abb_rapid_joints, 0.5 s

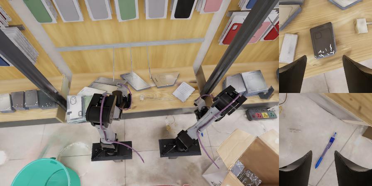R joints -55 129 45 0 -34 -86, 221 -392 147, 50 25 -83, 53 -85 6, 40. L joints -9 100 17 46 4 2, 322 126 265, 78 -20 -60, -25 -97 1, 65. Camera -180 24 1282, 48 0 -88, -5 -100 -2
T_ROB_R: MoveAbsJ [-54.9,129.4,45.2,-0.3,-33.6,-86.2], vmax, fine, tool0;
T_ROB_R: g_MoveTo 39.9;
T_ROB_L: MoveAbsJ [-9.4,99.6,17.0,45.9,4.1,2.5], vmax, fine, tool0;
T_ROB_L: g_MoveTo 64.9;

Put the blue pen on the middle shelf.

T_ROB_R: MoveAbsJ [-63.3,143.7,44.6,15.7,-33.4,-75.2], vmax, fine, tool0;
T_ROB_R: g_MoveTo 40.4;
T_ROB_L: MoveAbsJ [-9.4,99.0,16.8,45.8,3.6,2.5], vmax, fine, tool0;
T_ROB_L: g_MoveTo 65.8;
